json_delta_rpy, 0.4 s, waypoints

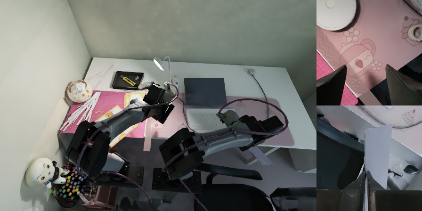R 140 -395 163, 44 -18 -88, 51 -75 41, 3. L 279 -38 107, 50 -39 -77, -59 -81 2, 57. Camera -163 -49 856, 55 4 -83, 8 -100 1

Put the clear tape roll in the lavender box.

{"right": {"position": {"x": 0.2, "y": -0.2, "z": 0.3}, "grip": 0.00}, "left": {"position": {"x": -22.4, "y": -132.4, "z": -38.1}, "rotation": {"roll": 3.1, "pitch": 0.8, "yaw": -21.0}, "grip": 0.67}}
